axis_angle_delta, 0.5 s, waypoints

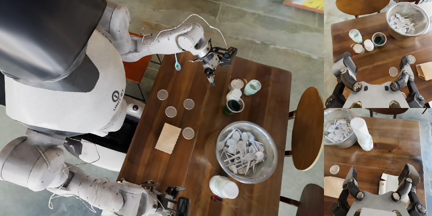R 455 -252 221, 81 11 -57, 13 -99 0, 120. L 464 346 245, 80 -23 -56, -26 -97 2, 120. Camera 325 -135 999, -10 29 -95, 94 33 0

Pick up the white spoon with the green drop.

left position: -4.6 3.1 -2.9; rotation: 0.51 0.60 -0.62 12.6; gripper: 10.9
